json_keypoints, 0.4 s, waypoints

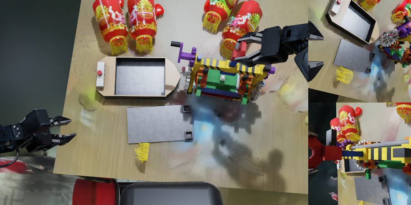R 503 -227 353, 14 69 -71, -98 18 -2, 50. L 292 269 280, 25 -62 -74, -93 -37 -1, 36. Camera 155 20 1162, 24 0 -97, 0 -100 0
{"right": {"points": [485.8, -309.0, 438.1, 537.6, -233.1, 353.4, 468.7, -220.3, 351.8]}, "left": {"points": [261.4, 343.4, 369.5, 265.6, 258.3, 280.3, 317.9, 279.3, 280.6]}}

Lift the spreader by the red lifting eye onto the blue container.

{"right": {"points": [485.0, -308.8, 428.1, 515.7, -228.7, 343.1, 488.4, -223.7, 342.4]}, "left": {"points": [261.5, 343.5, 369.5, 264.9, 258.1, 280.4, 318.8, 279.7, 280.6]}}
